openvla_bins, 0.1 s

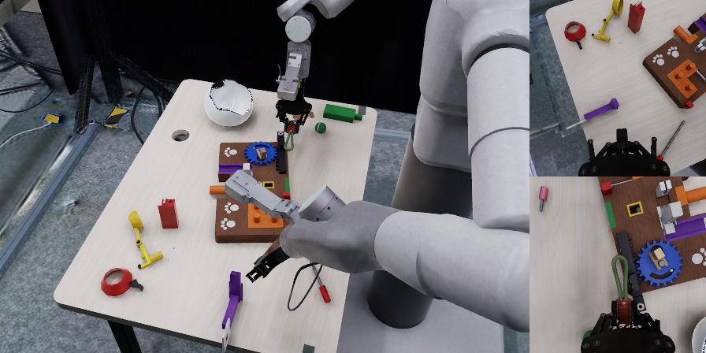R 70 -129 1374, -6 89 46, -97 -15 16, 21. L -7 161 998, -41 39 82, 56 -60 57, 0. Camera 984, 0 -69 -72

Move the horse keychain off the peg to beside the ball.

125 118 138 128 126 125 0 128 128 128 128 128 128 1
